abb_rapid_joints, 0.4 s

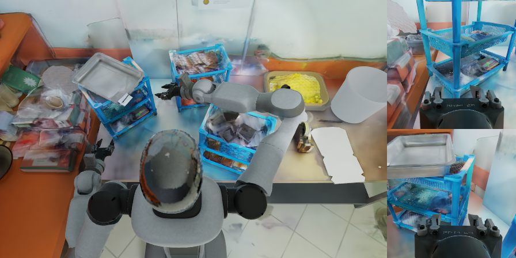R joints -138 -64 93 94 106 -13 1, 591 127 276, 44 74 -51, 86 -52 0, 56. L joints 117 -67 -65 -131 -38 27 3, 392 404 119, 91 4 -41, 4 -100 -1, 56. Camera -182 -44 1193, 51 0 -86, 0 -100 0
T_ROB_R: MoveAbsJ [-138.2,-63.6,93.1,94.0,105.6,-12.9,0.5], vmax, fine, tool0;
T_ROB_R: g_MoveTo 56.4;
T_ROB_L: MoveAbsJ [117.4,-67.1,-64.9,-131.4,-37.9,26.6,3.3], vmax, fine, tool0;
T_ROB_L: g_MoveTo 56.2;

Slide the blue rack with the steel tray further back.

T_ROB_R: MoveAbsJ [-140.5,-67.8,93.6,89.6,105.8,-12.3,0.9], vmax, fine, tool0;
T_ROB_L: MoveAbsJ [115.9,-64.7,-62.0,-130.2,-39.1,26.4,-0.4], vmax, fine, tool0;
